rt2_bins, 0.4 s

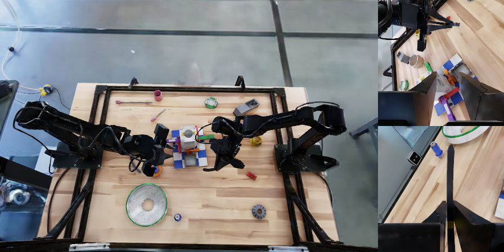R -77 -113 120, -66 43 -62, 75 47 -47, 7. L -42 70 209, 12 -77 -63, -76 33 -56, 27. Camera -314 6 1024, 42 0 -91, 1 -100 1

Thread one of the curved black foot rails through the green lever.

0 132 139 142 105 140 102 255 121 113 129 124 115 119 165
